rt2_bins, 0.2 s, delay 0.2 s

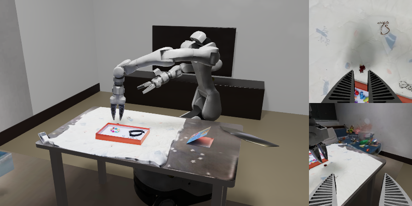R 354 -244 157, 93 4 -37, 3 -100 -1, 119. L 605 7 54, 8 -4 -100, -94 32 -8, 35. Camera 955 1754 808, -32 -88 -34, -94 34 0

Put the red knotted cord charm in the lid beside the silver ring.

0 128 128 128 128 128 128 2 128 128 126 128 128 128 178
